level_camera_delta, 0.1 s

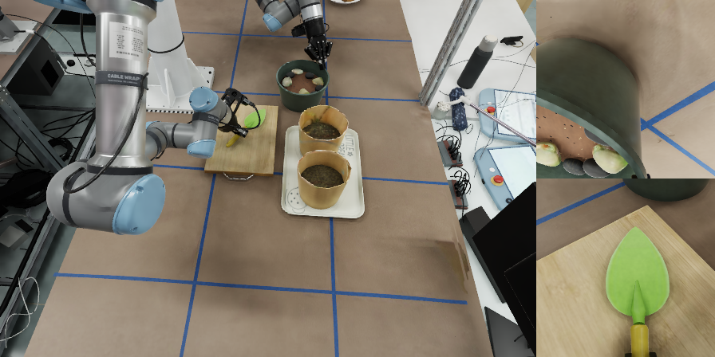R -108 968 861, 28 88 38, 80 1 -60, 18. L 207 894 1136, 24 75 -62, 80 20 56, 7. Camera 1010, 0 83 56, 100 1 0

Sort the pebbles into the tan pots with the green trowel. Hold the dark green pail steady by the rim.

R520431514491501507483 L500500500500500500493
